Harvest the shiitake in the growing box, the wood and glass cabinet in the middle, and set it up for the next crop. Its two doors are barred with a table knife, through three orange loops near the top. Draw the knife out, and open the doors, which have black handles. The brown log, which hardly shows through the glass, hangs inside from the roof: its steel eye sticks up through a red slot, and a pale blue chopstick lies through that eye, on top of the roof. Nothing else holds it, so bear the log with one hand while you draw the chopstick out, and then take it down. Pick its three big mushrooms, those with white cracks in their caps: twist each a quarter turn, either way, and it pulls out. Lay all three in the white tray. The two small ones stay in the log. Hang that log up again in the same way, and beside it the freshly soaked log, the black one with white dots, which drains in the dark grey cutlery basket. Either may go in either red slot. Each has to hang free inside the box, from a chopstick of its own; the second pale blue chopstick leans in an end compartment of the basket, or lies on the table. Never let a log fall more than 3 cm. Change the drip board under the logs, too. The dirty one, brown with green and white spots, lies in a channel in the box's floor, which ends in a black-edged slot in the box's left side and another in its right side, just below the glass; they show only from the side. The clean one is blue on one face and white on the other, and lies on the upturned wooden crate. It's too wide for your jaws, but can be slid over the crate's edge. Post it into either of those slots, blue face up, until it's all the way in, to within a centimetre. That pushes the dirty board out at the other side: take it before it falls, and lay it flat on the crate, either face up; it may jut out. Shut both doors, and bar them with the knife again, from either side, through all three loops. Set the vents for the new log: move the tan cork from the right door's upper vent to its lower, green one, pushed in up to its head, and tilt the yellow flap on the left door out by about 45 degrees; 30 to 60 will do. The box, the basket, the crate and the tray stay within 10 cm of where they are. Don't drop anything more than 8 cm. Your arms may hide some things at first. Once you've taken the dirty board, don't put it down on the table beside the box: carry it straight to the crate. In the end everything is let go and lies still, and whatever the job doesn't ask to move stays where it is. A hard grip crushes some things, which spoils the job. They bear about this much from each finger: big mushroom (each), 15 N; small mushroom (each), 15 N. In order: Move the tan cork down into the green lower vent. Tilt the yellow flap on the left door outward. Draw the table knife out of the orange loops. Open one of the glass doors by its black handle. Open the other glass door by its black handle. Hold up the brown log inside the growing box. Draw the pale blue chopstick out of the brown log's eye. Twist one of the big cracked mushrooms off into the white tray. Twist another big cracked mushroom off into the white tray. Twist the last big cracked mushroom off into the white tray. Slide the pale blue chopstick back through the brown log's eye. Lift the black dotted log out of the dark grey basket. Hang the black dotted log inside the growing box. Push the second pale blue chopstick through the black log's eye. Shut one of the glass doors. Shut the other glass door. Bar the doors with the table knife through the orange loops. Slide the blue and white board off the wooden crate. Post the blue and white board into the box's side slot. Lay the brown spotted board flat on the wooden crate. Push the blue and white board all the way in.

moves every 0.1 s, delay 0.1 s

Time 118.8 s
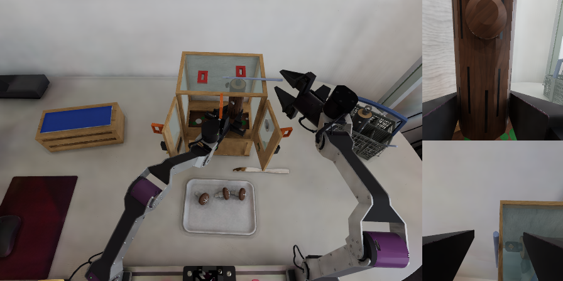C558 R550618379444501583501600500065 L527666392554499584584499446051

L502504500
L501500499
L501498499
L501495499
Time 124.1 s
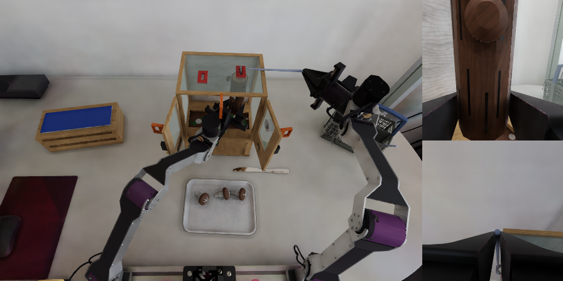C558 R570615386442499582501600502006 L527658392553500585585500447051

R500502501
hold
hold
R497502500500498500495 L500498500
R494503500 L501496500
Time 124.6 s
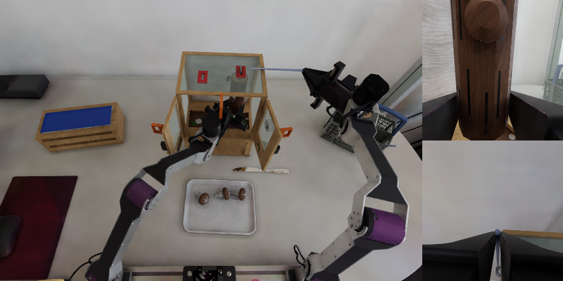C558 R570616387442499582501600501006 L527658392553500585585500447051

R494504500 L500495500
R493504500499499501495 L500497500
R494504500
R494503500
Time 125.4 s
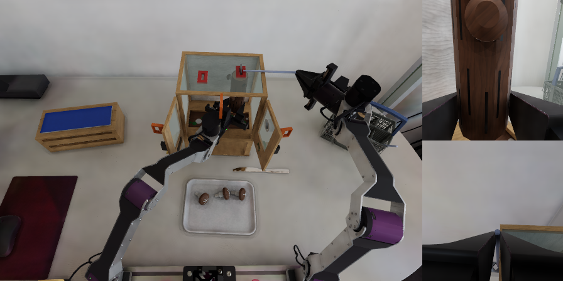C558 R565618387440500580500600500006 L527656392554499584584500446051

R494500500
R494500500 L500502500
R493500500 L500502500
R492500500 L500502500
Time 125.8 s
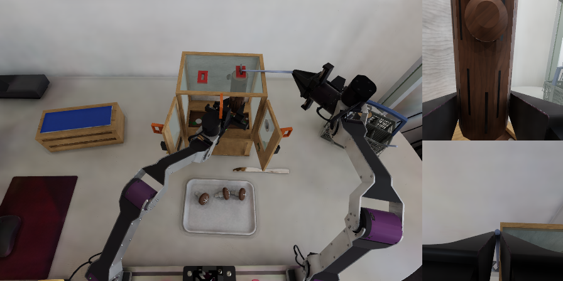C558 R563617387440500580500600500006 L527656392554499584584500446051

R492500500
R494500500 L500502501
R494500500
R493500500
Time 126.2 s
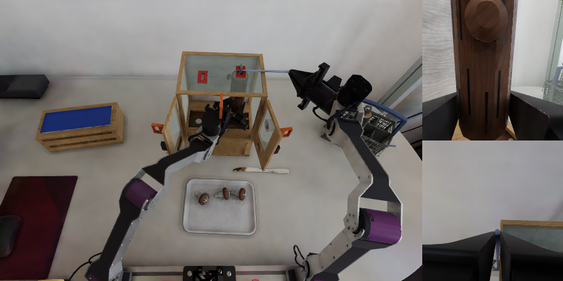C558 R560617387440500580500600500006 L527656392553499585585500447051

R491501500
R491500500
R492500500
R492500500
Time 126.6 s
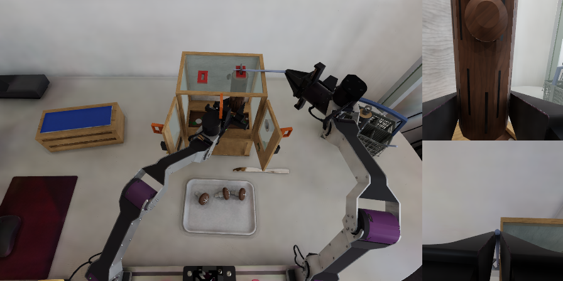C558 R557617387440500580499600500006 L527656392553499585585500447051

R494501500
R494501500
R493501500
R492500500
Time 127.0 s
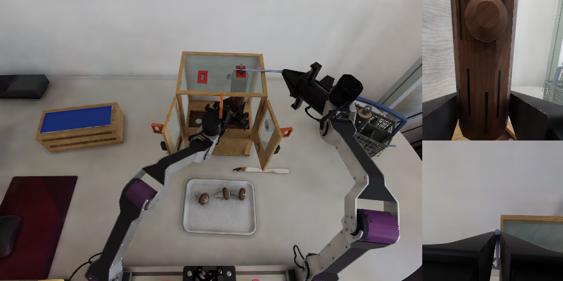C558 R555617388441500580499600500006 L527656392553499585585500447051

R492500499
R492500500
R491500500
R494501500
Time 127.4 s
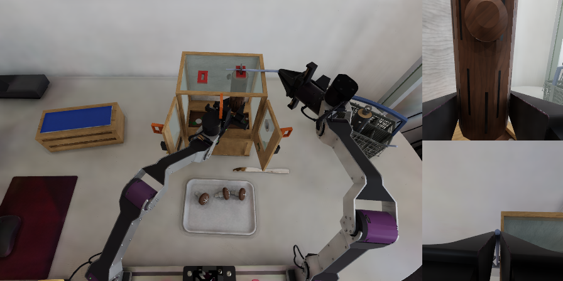C558 R552617388440500580499600500006 L527656392553499585585500447051

R494500500
R493501500
R492500500
R492500500
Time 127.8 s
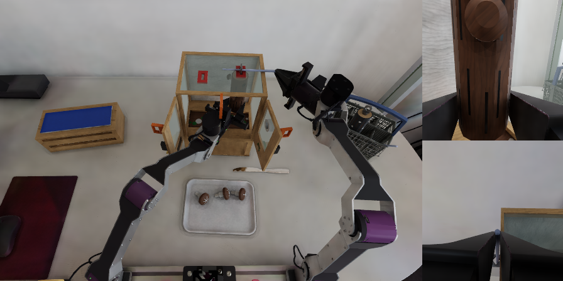C558 R549617388440500580499600500006 L527656392553500585585500447051

R492500500
R492500500
R494500500
R497501500 L500503499
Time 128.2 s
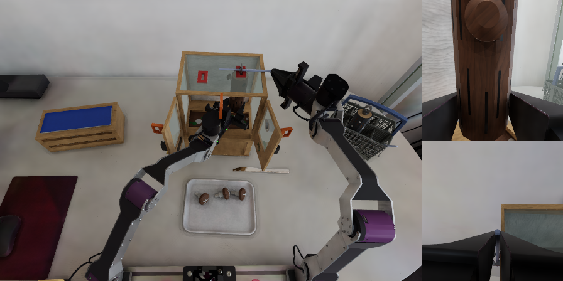C558 R547617388440499580499600500006 L527657392553500585585500447051

L500506499
L499507500
L499506500
L500503500
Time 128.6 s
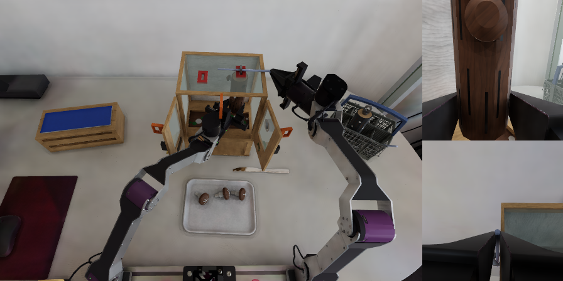C558 R546617388440499580499600500006 L527658392553500585585500447051

hold
hold
R500501500500499500540 L500500500500500500527
R500501500500499500540 L500500500500500500527
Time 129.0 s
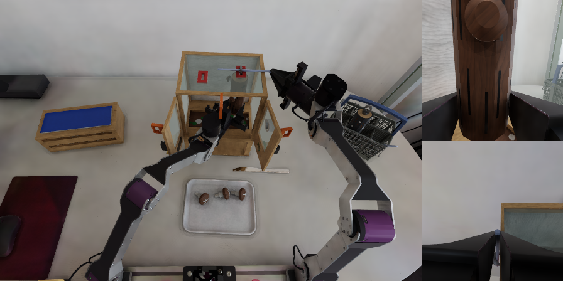C558 R546617388440500580499600500011 L527658392553499585585500447053

R501501500500500500540 L500501500499500500521
R500500500500500500540 L500510500497500502500
R500500500500500500527 L500514500497500502500
R500500500500500500511 L500514500497500502500
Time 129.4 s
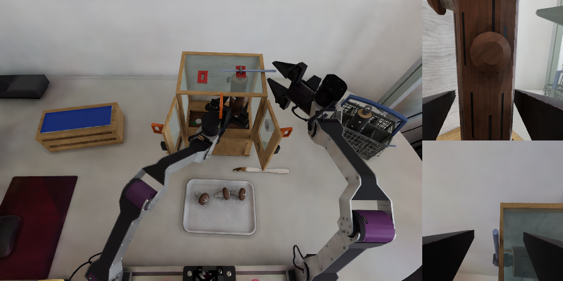C558 R546618388440500580499600500070 L527654392553496584585500447076

L500515500497500502500
L500515500497500502500
L500515500497500503500
L500515500496500503500
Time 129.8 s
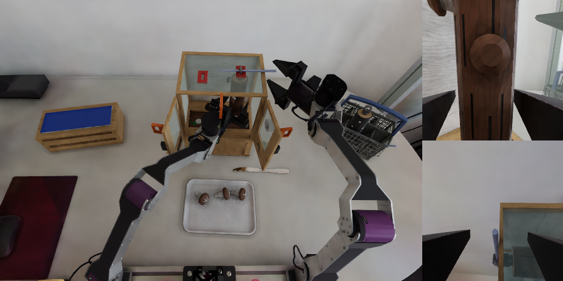C558 R546618388440500580499600500076 L527654392553496584585500447076

L500515500496500502500
L500515500497500502500
L496515493497500502500
L492516487496500503500
R509500488 L489515484496500503500
R519500476 L488513483497500502500
R517498481 L492513489497500502500
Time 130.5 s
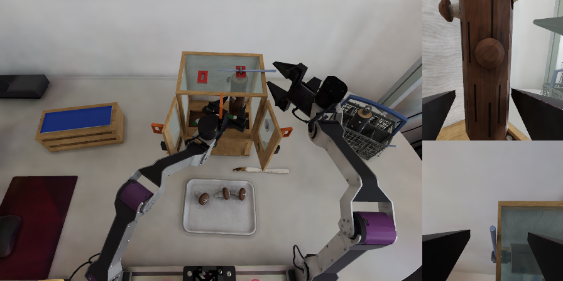C558 R547619385440500580499600499076 L524654388553496584585500447076

R521504488501504492500 L493514488496499502500
R526513490501506486500 L491514485497499502500
R521511493499505492500 L495514488497500503500
R521510495499506491500 L494514484496500503500
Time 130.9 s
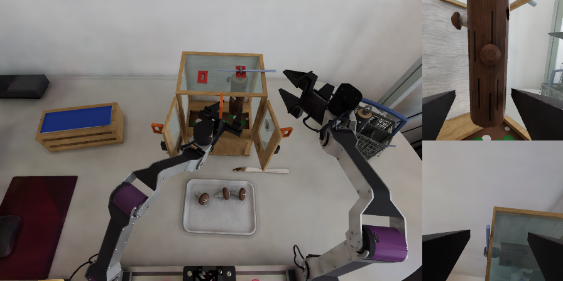C558 R556621380444506583511599501076 L521654384552495585585499448076

R525515495500508485500 L491514478496500502500
R531517495500510484500 L488513468497499502500
R532517495500509485500 L487513464497499503500
R520511496500506491500 L493513473496500503500
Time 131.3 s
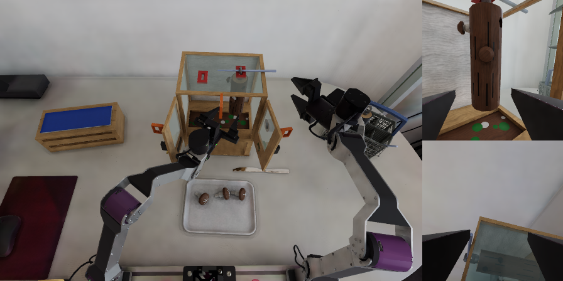C558 R565627379455515588531595500076 L517654375551495586586499449076

R521512496500506491500 L492512474496499503500
R526515496500508486500 L489512468497498503500
R521512497499507491500 L493512474497500503500
R520512496499506491500 L492513473496500503500
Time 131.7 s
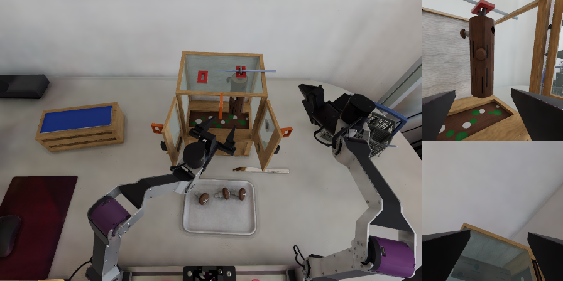C558 R574632378466521592546589497076 L513654365549496587587499451076

R526514495500507486500 L488512469497498502500
R520511496500506491500 L492512474497500502500
R520513496500506491500 L491512473497500503500
R526515496501508486500 L486513469497499503500
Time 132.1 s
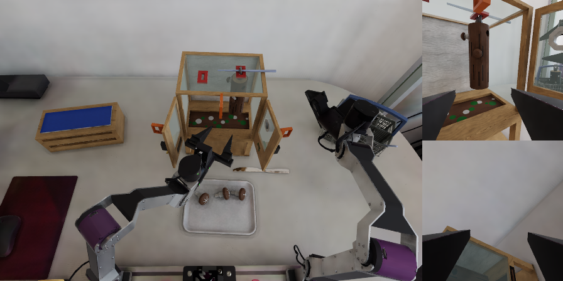C558 R582637377476525594559581493076 L510655355548497588588499452076

R520511496500506490500 L491511475497500503500
R520512496500506490500 L489512475497500503500
R526513496500508486500 L483511471497499503500
R520511496500506491500 L487512476497500503500
